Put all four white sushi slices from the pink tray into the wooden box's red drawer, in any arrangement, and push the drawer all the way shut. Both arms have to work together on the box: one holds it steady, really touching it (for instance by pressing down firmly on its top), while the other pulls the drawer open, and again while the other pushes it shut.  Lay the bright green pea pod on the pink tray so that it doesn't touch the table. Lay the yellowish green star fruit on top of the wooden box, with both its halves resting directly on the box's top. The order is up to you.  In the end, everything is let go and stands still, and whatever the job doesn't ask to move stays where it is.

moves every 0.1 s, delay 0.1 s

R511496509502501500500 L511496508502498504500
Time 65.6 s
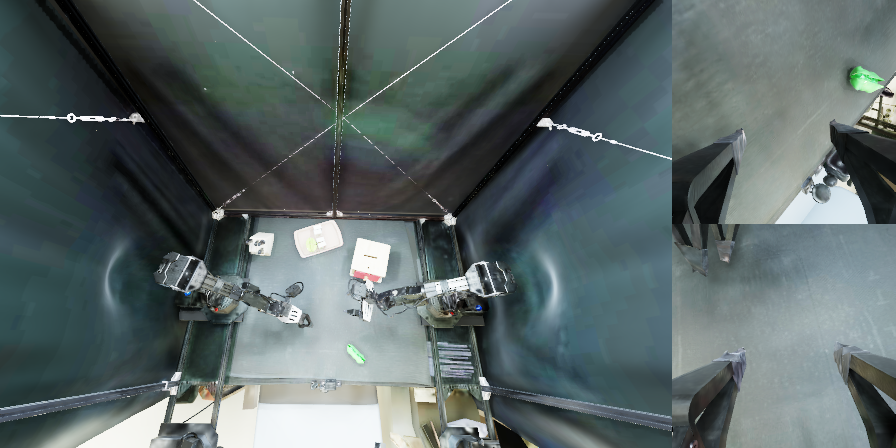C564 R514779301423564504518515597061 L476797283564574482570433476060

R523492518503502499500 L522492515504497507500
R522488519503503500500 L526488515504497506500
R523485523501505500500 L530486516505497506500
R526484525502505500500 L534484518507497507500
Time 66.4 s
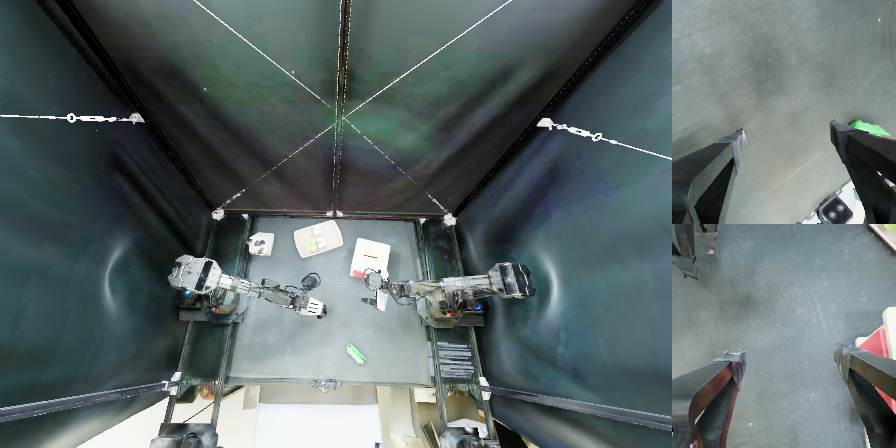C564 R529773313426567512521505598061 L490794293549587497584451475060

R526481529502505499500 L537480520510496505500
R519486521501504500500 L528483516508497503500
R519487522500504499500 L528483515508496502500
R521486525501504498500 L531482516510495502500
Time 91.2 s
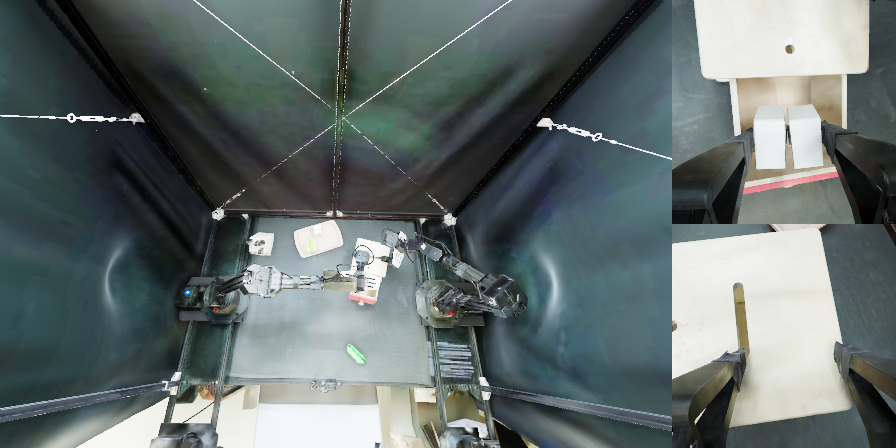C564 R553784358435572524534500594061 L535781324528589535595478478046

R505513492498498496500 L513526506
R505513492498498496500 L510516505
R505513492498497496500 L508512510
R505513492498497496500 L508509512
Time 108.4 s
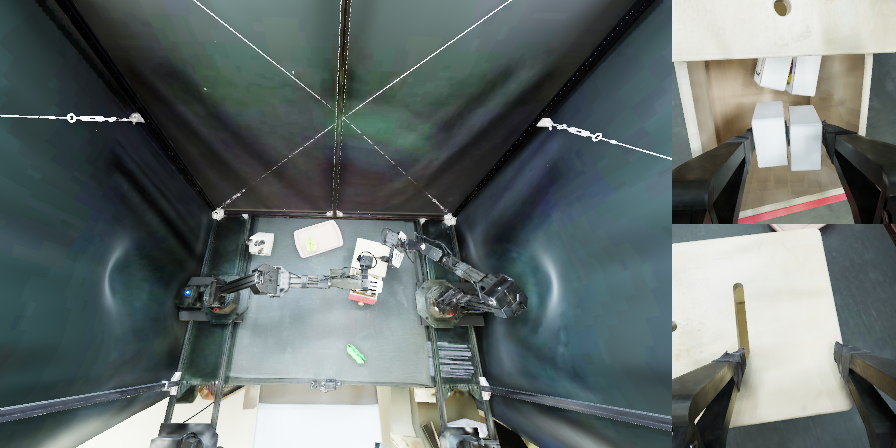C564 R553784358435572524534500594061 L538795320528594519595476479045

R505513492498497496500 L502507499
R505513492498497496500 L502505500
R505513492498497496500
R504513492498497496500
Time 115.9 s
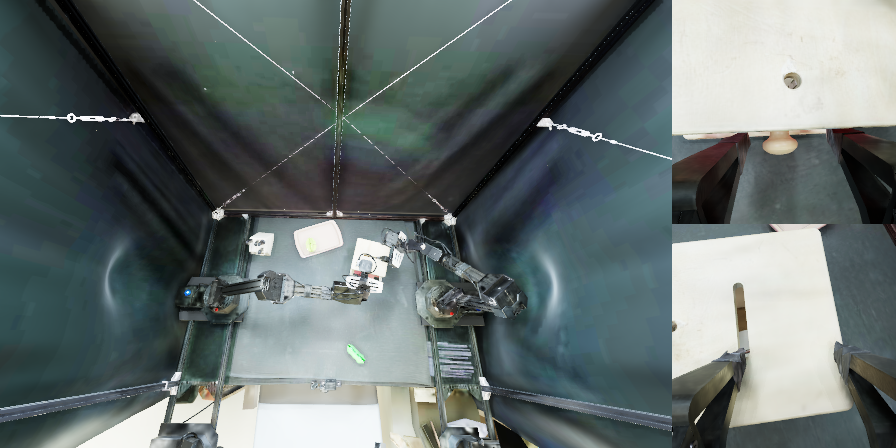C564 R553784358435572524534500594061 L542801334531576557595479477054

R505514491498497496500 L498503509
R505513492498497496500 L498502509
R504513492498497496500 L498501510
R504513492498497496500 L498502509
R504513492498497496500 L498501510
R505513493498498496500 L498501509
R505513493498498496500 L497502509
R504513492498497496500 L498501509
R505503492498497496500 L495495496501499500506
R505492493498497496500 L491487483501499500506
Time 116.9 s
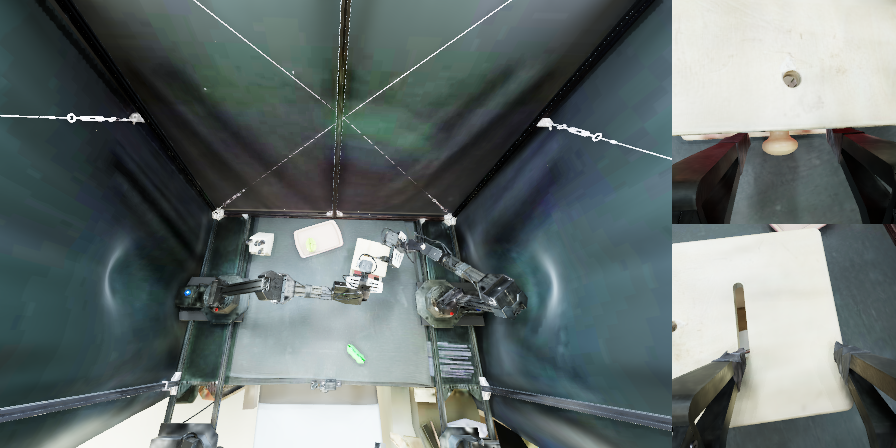C564 R553784358435573523534500594061 L542802334530576558595479477056

R505492493498497497500 L491486481
R500487497497501498500 L493479473500506501500
R494479503496506499500 L495474462499514503500
R485477505495507498500 L496474454499521504500
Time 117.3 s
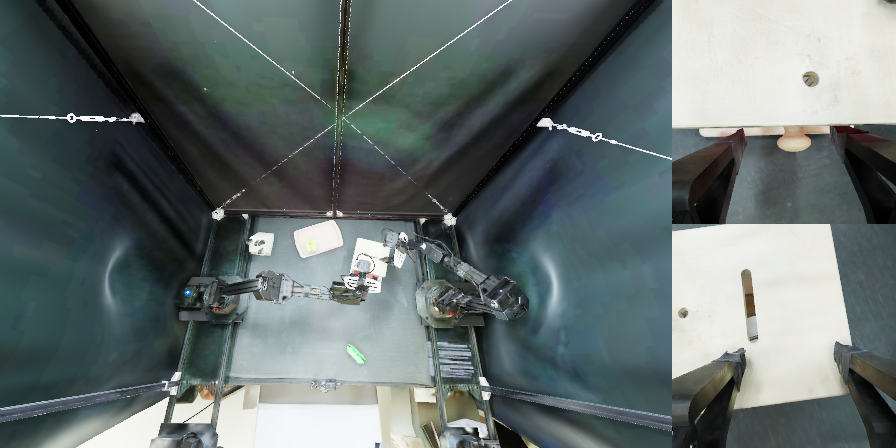C564 R555783357439576520535504594061 L539799335528576559596482477059

R479480503495507498500 L496480449499524504500
R474485503494507497500 L496484446499525504500
R472488504494508497500 L495487446499526504500
R469489504494509497500 L495486445499526504500
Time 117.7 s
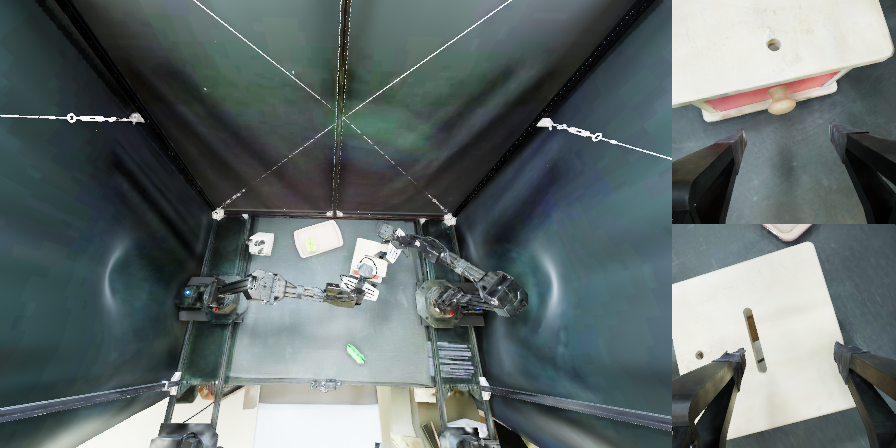C564 R549777358444580520548511587061 L537794326536578551589489455059

R467489505495510497500 L494487445499526504500
R464490505496510497500 L493488444499525503500
R462492504496510497500 L493489444499525503500
R458493503497510497500 L492489443499526503500
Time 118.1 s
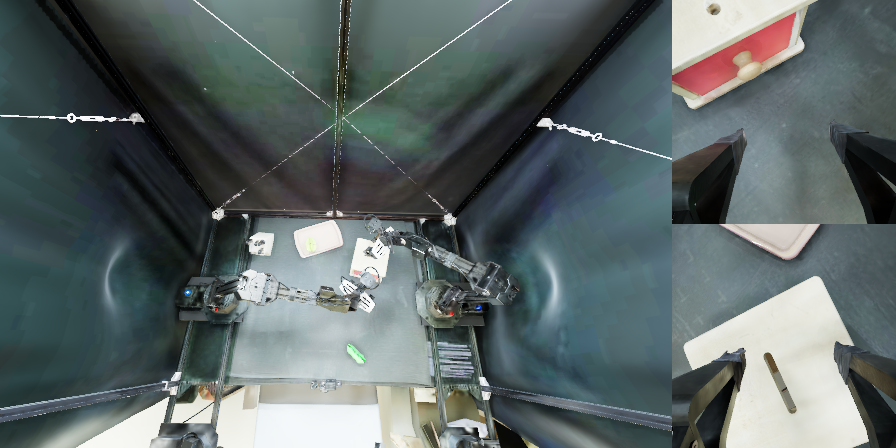C564 R538775360451584521562517577061 L536791316544580541574494432059

R457495503497511496500 L491491442499526504500
R470494502500506498500 L493492453498517502500
R470494501501506498500 L493492454498516502500
R464495501501509498500 L492493452498519503500
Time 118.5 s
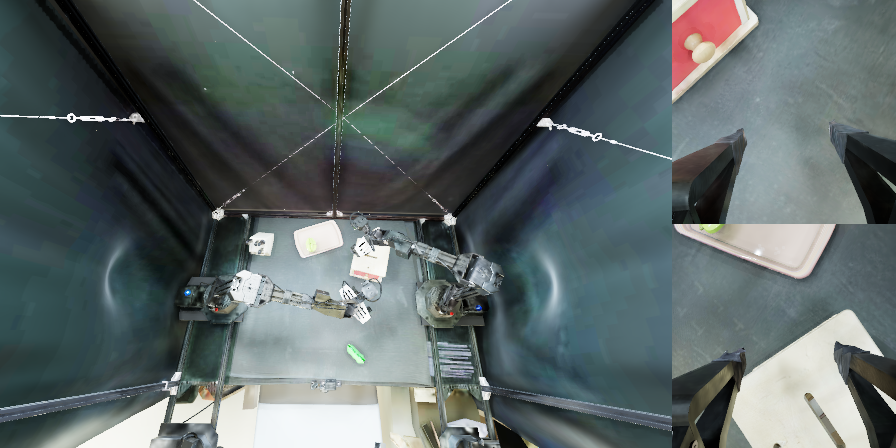C564 R526776361458588523573518566061 L534790306548582531556498417059

R468494498501507498500 L492493455498517502500
R466494497503506498500 L491492452498518502500
R463496499503509497500 L491493450498520504500
R468495499504507498500 L491493454498517503500
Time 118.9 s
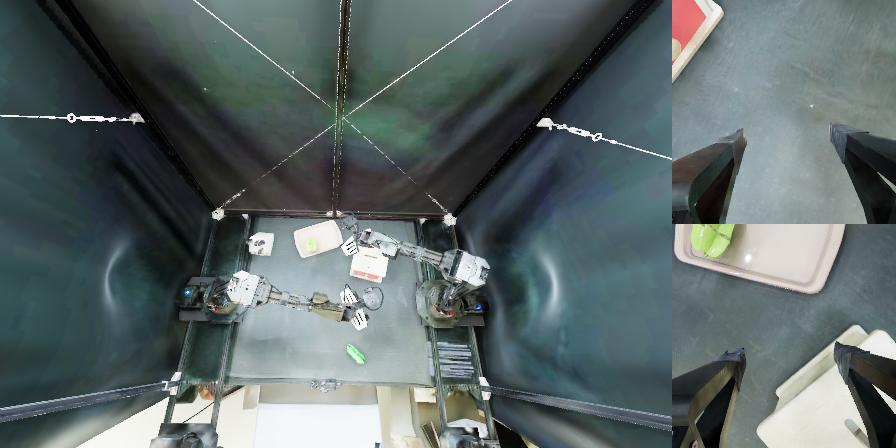C564 R514778362466590528583514554061 L532789298548585521538501408059

R467495496505508498500 L491492452498518503500
R464496498506511498500 L492489449498521504500
R472494498506507499500 L493489455497516502500
R471494495507506499500 L493490454497517502500
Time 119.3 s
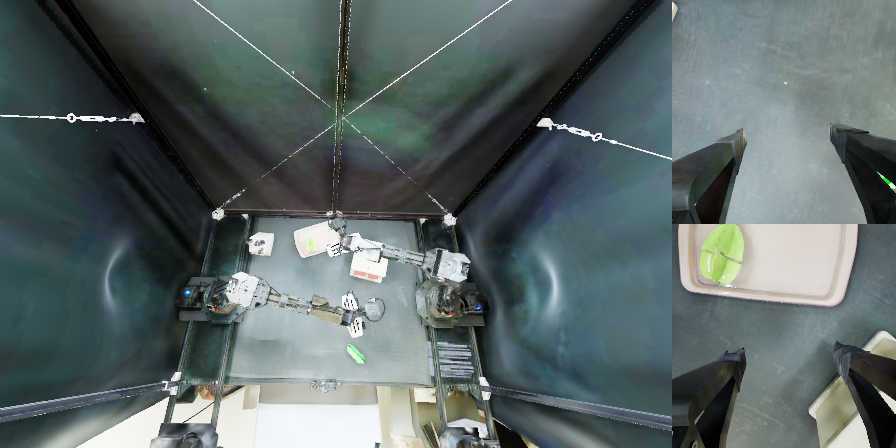C564 R505780361473590534589510545061 L531789291546588513523503403059

R468495499508510499500 L493490451498520504500
R465496498509512499500 L492490447498524505500
R464496495510512499500 L490494444498525505500
R466496495510512499500 L490498447498524505500
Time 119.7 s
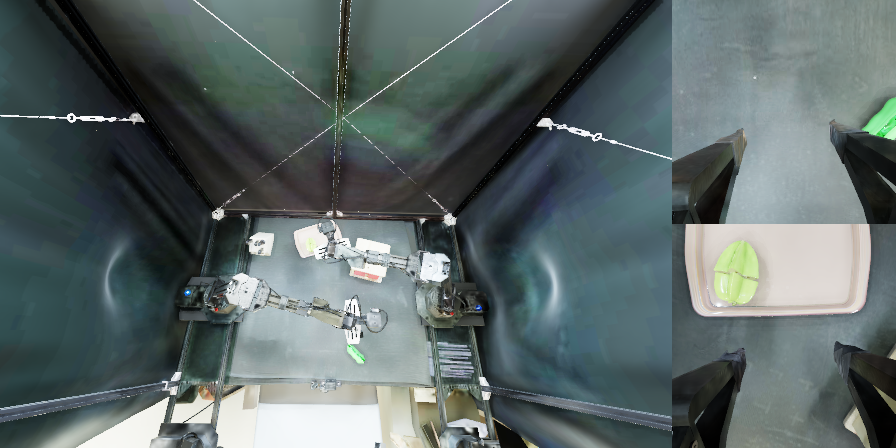C564 R495783360482588543595504532061 L530787283543590504501504400059

R468496498511512500500 L490499447498524505500
R470496499511512501500 L490500448498525505500
R472497499512512501500 L490500450498524505500
R481492500509508502500 L491500458498517503500
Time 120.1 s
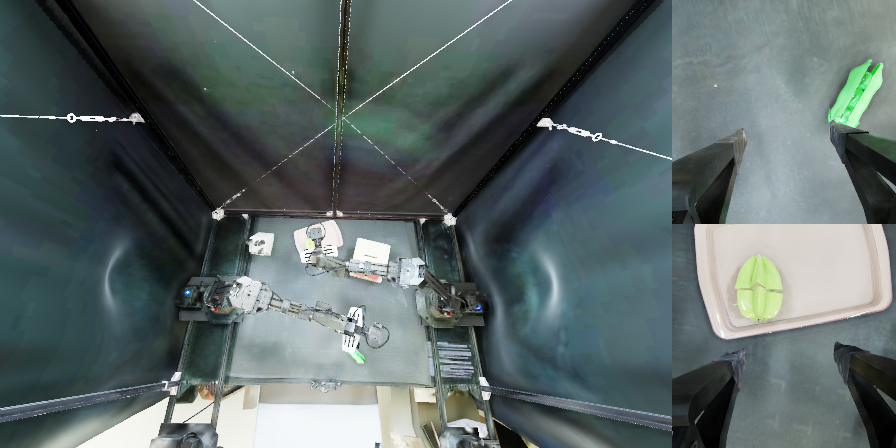C564 R485787359493584554599498516061 L528787274536593494474504404059

R486492501508506502500 L492501460497516502500
R488492504508506503500 L492504461497517502500
R489494505509507503500 L491504461497517503500
R491490501507504503500 L492501465497512502500
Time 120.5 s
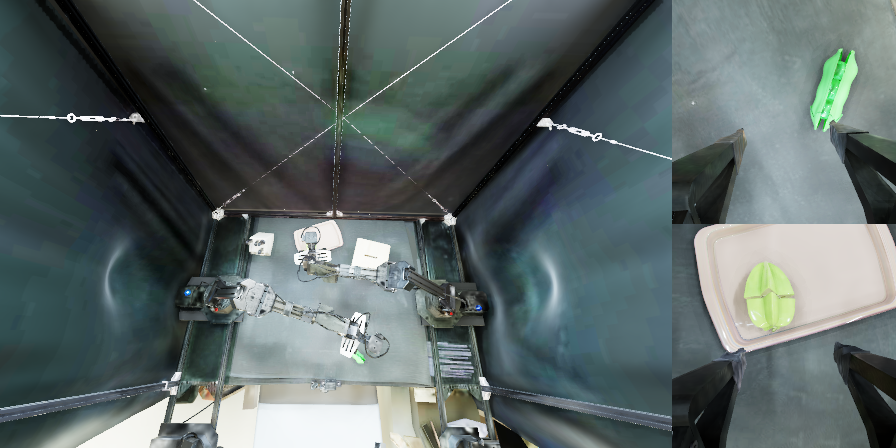C564 R480792361500579561600496505061 L528789269530594488456502410059

R493487500505501503500 L493502468497508501500
R495486501503500503500 L492504468497506500500
R496486503503500503500 L493504469498505500500
R497487503503500503500 L492506469498506500500
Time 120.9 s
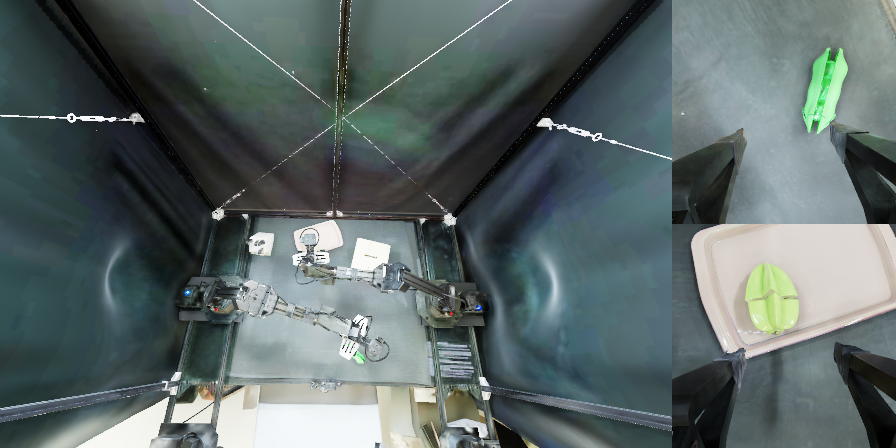C564 R480794360501578562600496504061 L528791267529595486453501412059

R496488503503500503500 L492507470498506500500
R497488504503500503500 L492506469497506500500
R497486503503500503500 L491505472498504500500
R498485503503500503500 L491504473498504501500
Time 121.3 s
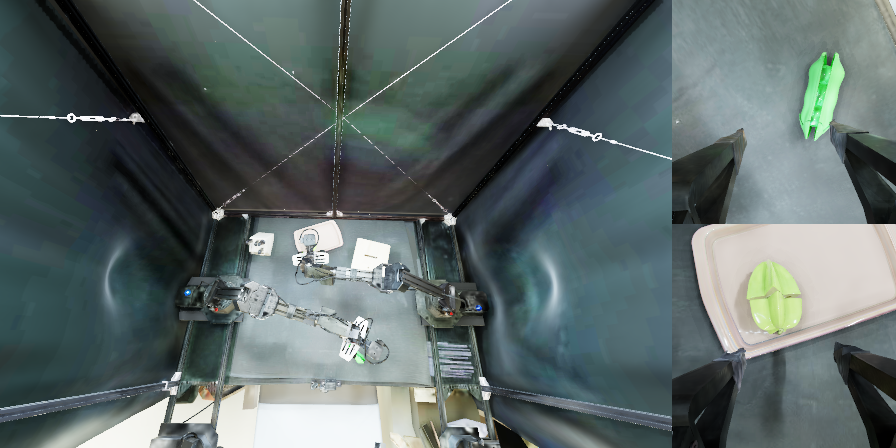C564 R479795360500578562600496504061 L528792266530594485452502413059

R499484504503500503500 L490504474498504501500
R499484503503500503500 L490502473498504501500
R499484502503500502500 L491500473498504500500
R499482504503500502500 L490501475498504501500
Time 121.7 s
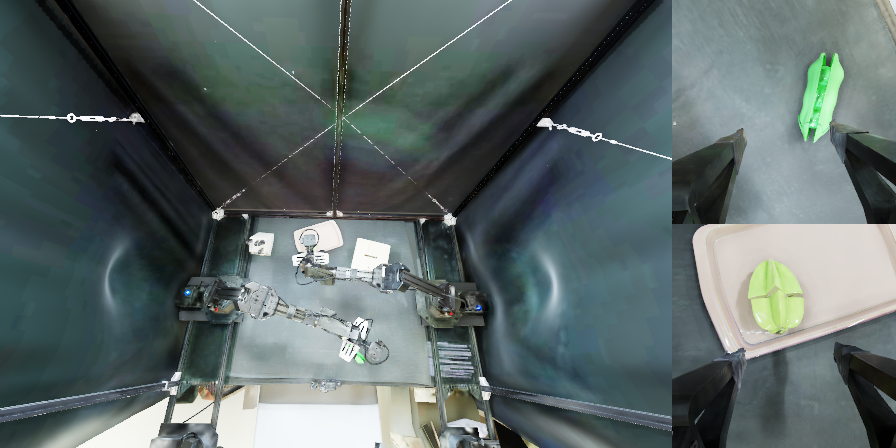C564 R479796361500578563600497505061 L528793264529594485451502413059

R498483501502500503500 L492501479498503501500
R498484501501500503500 L494500487
R498487501 L497501497
R500492500
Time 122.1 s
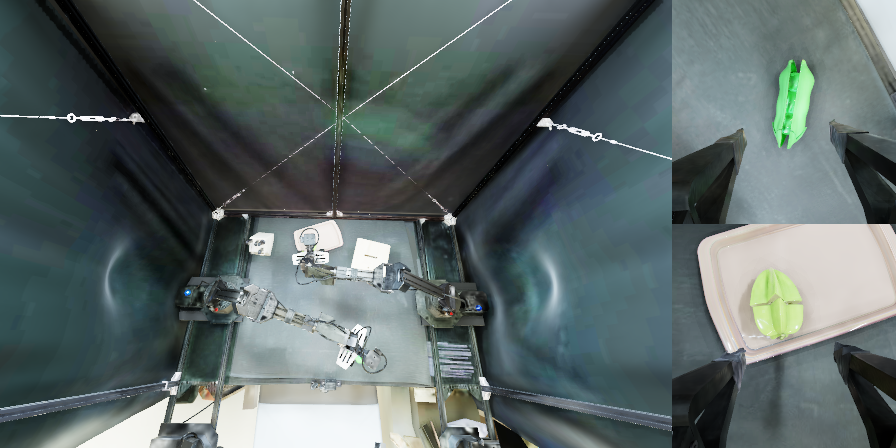C564 R479793361499577564600498505061 L525793258528594483448500415059

R499496499 L501498500
R500497500
L501498501
L501498500
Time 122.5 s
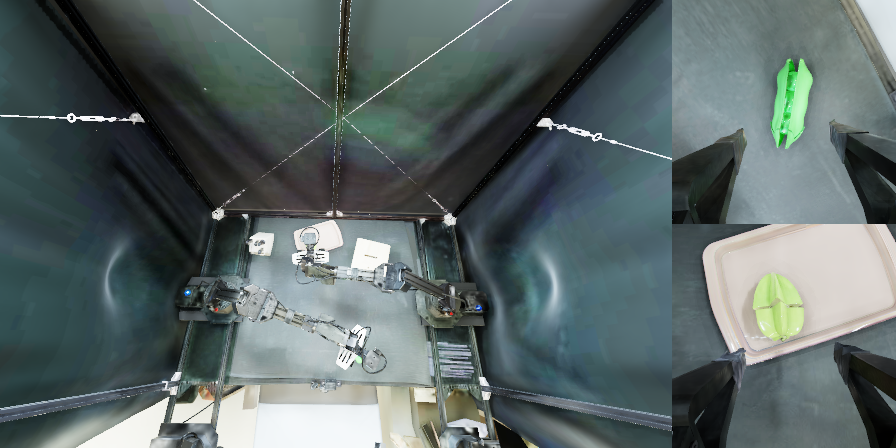C564 R479791361498577564600499505061 L525794258528594483448500415059

L501498501
L501498501
L501498501
L501498501
hold
L501498501
L501499501
hold
L501498501
L501498500
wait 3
L500498499
R496512507500495500500 L501507500500506500500
R494524515500491500500 L503514501500510500500
R496529518500493499500 L503521499500513501500
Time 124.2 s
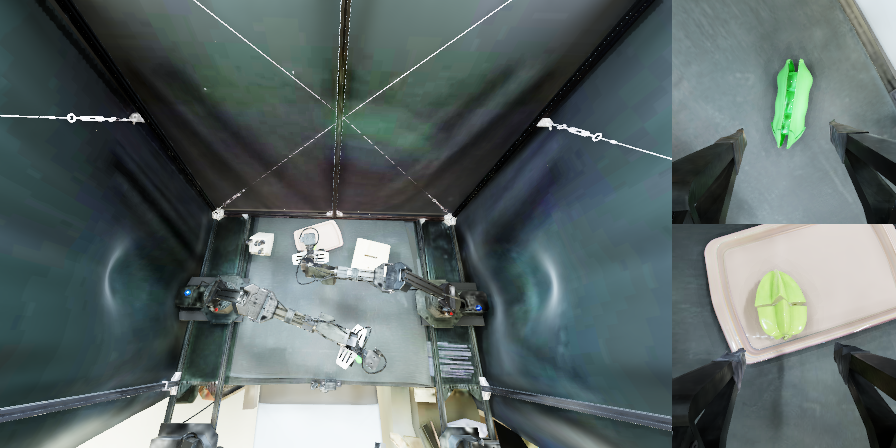C564 R478794362495577564600499508061 L526794258528594481445500417059

R499529518500497499500 L502527497500514501500
R502529515 L501528492500511501500
R502530510500499497500 L500529490500506501500
R503525508 L498525491500503501500
